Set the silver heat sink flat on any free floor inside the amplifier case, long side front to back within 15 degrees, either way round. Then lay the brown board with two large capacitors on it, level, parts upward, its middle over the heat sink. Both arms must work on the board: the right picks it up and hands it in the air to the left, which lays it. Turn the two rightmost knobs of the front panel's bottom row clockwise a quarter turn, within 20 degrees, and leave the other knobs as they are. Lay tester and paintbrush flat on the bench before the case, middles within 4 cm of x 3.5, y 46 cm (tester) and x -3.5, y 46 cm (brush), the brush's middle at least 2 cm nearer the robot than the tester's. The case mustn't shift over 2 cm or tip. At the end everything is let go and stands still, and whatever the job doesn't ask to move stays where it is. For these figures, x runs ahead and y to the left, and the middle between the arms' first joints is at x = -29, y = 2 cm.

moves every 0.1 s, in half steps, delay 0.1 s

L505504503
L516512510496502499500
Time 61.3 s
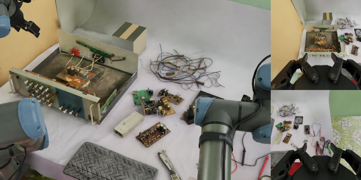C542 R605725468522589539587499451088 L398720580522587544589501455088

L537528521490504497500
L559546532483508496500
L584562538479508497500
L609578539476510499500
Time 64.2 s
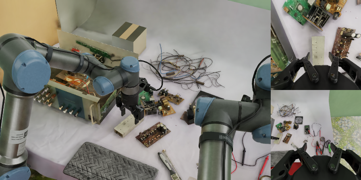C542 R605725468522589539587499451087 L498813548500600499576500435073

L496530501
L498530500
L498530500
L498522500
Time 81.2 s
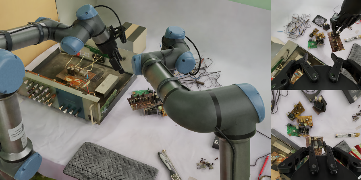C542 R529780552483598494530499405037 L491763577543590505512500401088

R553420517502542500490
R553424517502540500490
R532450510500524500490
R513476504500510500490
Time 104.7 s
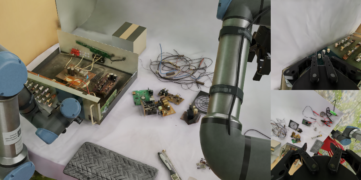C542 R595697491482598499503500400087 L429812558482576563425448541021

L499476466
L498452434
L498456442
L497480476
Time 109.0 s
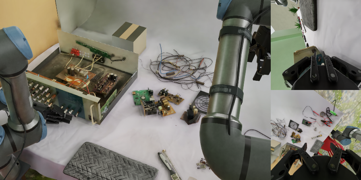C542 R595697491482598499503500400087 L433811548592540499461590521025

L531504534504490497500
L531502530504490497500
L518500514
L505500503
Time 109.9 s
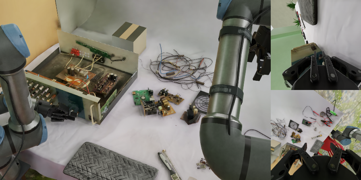C542 R595697491482598499503500400087 L438812553592539505461590521025

L500500500500500500476
L500500500500500498487
L500500500500500498487
L500500500500500498487
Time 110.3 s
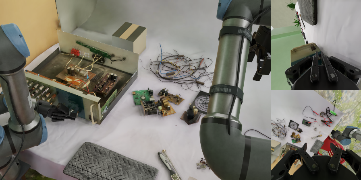C542 R595697491482598499503500400087 L438812553592539504461590521014

hold
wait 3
L500498502505500509490
L500498502509500517490
L500498502514500524490
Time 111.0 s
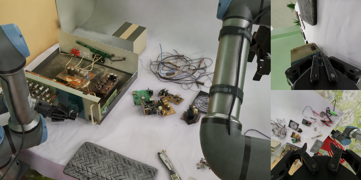C542 R595697491482598499503500400087 L438812553592540504460589521014

L498498502514500526490
L498498502516500528490
L499498504516498528490
L501498504516498528490
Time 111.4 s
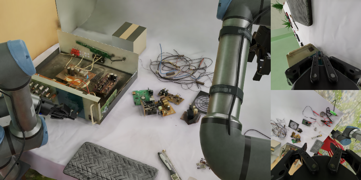C542 R595697491482598499503500400087 L437812553582556509444578530014

L501496504516498528490
L501496504516500526490
L498496502516500526490
L500498502516500526490
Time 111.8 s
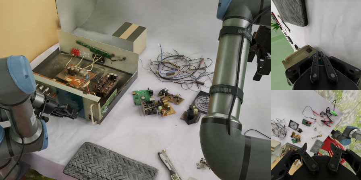C542 R595697491482598499503500400087 L437812553572568515432564536014

L500498502516500526490
L501498504516500526490
L501498504516500526490
L501498504516500526490
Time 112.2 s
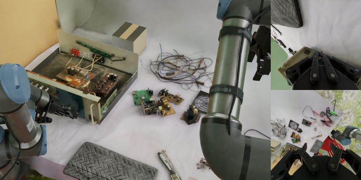C542 R595697491482598499503500400087 L437812553561576521423550541014

L501496504514500526490
L501496504514500526490
L501496504516500526490
L500498502516500526490
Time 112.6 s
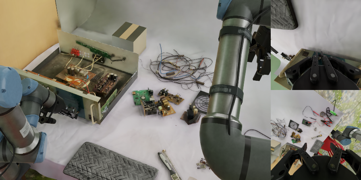C542 R595697491482598499503500400087 L437812553547584528416532544014

L500496502516500526490
L501496504516500526490
L501496504516500526490
L503496504516500526490
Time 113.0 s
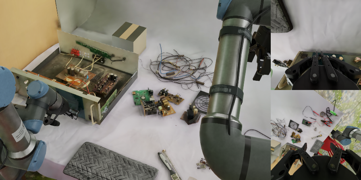C542 R595697491482598499503500400087 L436812553530588537412511546014

L503496504516500526490
L503496504516502526490
L501496504514502526490
L501494504514500526490
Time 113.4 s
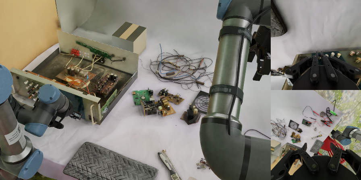C542 R595697491482598499503500400087 L436812553515588545412491547014

L501496504516500526490
L501496504516500526490
L501496504516500526490
L503494504516500526490
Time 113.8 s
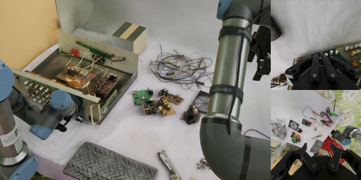C542 R595697491482598499503500400087 L436812553500585553416472546014

L501494504516500526490
L501496504516500524490
L501496504514500524490
L501496504511500519490
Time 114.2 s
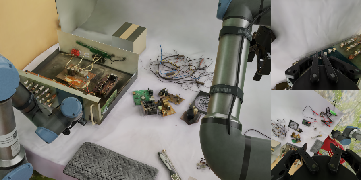C542 R595697491482598499503500400087 L436812553487579560422455542014

L501496504508500513490
L501496504
L501496504502498500490
L501496504
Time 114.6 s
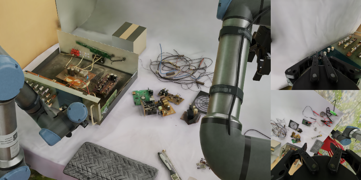C542 R595697491482598499503500400087 L435812553481575563426447541014

L501496504
L501496504502500498514
L500496502502500498512
L500496502502500500512
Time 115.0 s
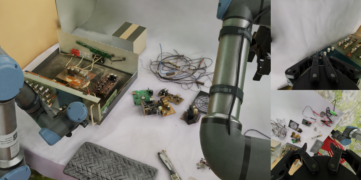C542 R595697491482598499503500400087 L436812554482576563425448541018

hold
L499474466
L498450434
L500452443
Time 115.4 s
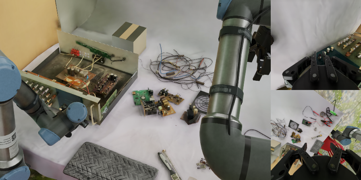C542 R595697491482598499503500400087 L435810550481575563425448540025

L499480478
hold
hold
hold
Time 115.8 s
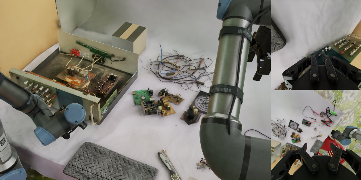C542 R595697491482598499503500400087 L435806545482575563425448540025

hold
L502482488500500500525
L503462477498500498525
L525440462495492495524
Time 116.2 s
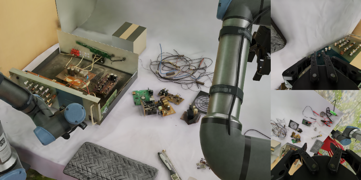C542 R595697491482598499503500400087 L435804544481575563425448540033

L544436457493486491511
L567434450490478487500
L572438451488478488500
L576438451488476486500
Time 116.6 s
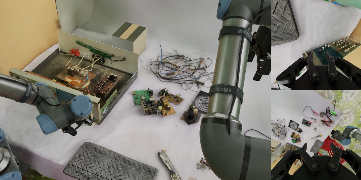C542 R595697491482598499503500400087 L443793537480580557419454535050

L576440451488476486500
L572444451488476486500
L568446454486478488500
L540466472491486493500
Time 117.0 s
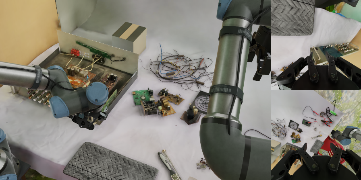C542 R595697491482598499503500400087 L457783528479586547410464526050

L518486487497494496500
hold
hold
hold
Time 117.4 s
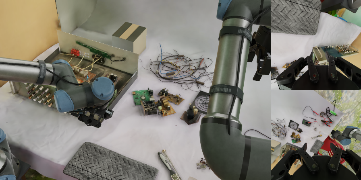C542 R595697491482598499503500400087 L460780525479587544409467523050

hold
L510500497498498498500
L537504491497494494500
L579508476492486487500
L622516460489480479500
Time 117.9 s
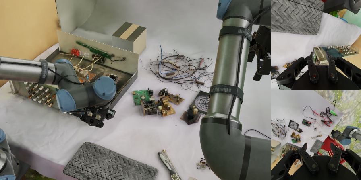C542 R595697491482598499503500400087 L464780524480588543407469521050

L655524443486472474500
L677536426484468472500
L693548407480464471500
L698560390476462473500
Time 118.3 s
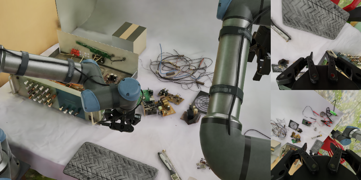C542 R595697491482598499503500400087 L488784515487593534402483508050

L694570375474460475500
L681576367473460482500
L662578363474462486500
L639576371474464490500
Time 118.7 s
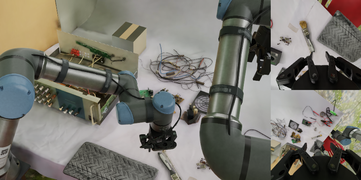C542 R595697491482598499503500400087 L527798491496599514402499482050

L608568383479470493500
L580554408483478494500
L548534440490488497500
L521516475496494499500
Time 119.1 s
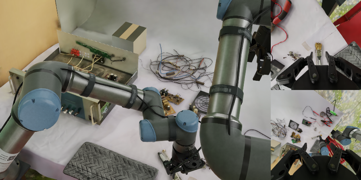C542 R595697491482598499503500400087 L546809471499600501406500465050

L505504493
hold
hold
hold
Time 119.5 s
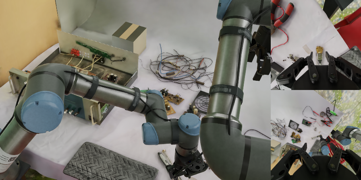C542 R595697491482598499503500400087 L547811469500600500407500463050

hold
L498512500
L496522499500498500500
L493530497500496500500
L493530497
L493530497500496500500
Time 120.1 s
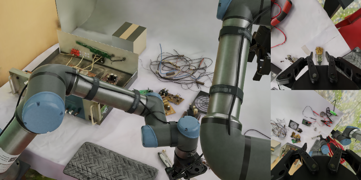C542 R595697491482598499503500400087 L546814469500600500407500462050

L494532499
L493530497
L493530497
L485518494
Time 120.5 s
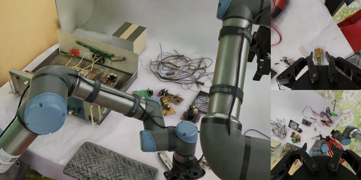C542 R595697491482598499503500400087 L545820468500600500408500461050

L477510491
L470500488
L474494488
L480494503
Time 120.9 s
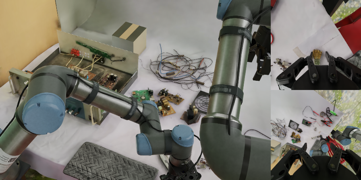C542 R595697491482598499503500400087 L541822467499600500408499461050

L488496516
L492496527
L492496529
L490494532
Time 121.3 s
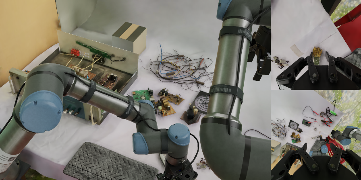C542 R595697491482598499503500400087 L539822468499600500408499461050

L490494532
L493494523
L496496515
L499496506
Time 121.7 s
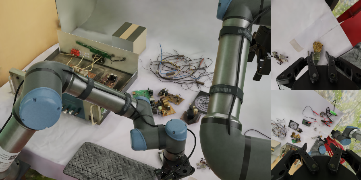C542 R595697491482598499503500400087 L537822473499600500408499461050

L501496504
L500494502500500500460
L500494502500500500460
L500494502500500500460
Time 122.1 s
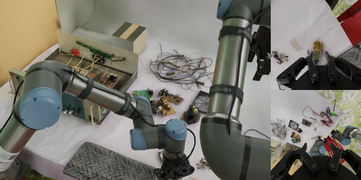C542 R595697491482598499503500400087 L537822474499600500408499461041

L502494502500500500468
L502494502500500500475
L502496502500500498475
L500498502500500498475
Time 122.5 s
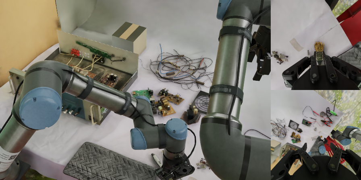C542 R595697491482598499503500400087 L537822474499600500408499461026

hold
hold
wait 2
L498470500
L498442500
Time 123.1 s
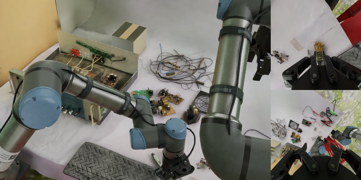C542 R595697491482598499503500400087 L537822474500600500408500461026

L468416505500490500490
L440412507500480500490
L407416512500470500490
L400422510500468500490
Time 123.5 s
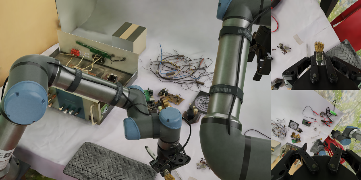C542 R595697491482598499503500400087 L530807475500600500411500454026

L393428514500466500490
L395426511500466500490
L393428514500466500490
L395428511500468500490
